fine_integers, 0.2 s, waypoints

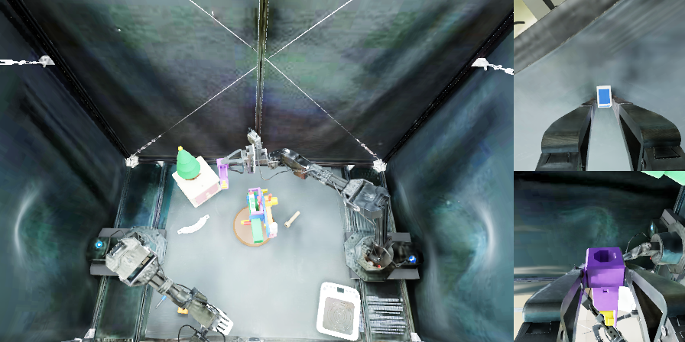R 251 118 343, -14 99 0, 0 0 -100, 36. L -226 145 12, 1 0 -100, 47 88 0, 13. Camera -217 19 1256, 44 -1 -90, 1 -100 2
25108,11785,34330,-15655,-1046,1104,3551,-22588,14524,1224,7600,30421,40,1343

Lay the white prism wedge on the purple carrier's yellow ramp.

25185,11746,34351,-15680,-1134,1004,0,-22633,14544,1228,7521,30483,-73,0
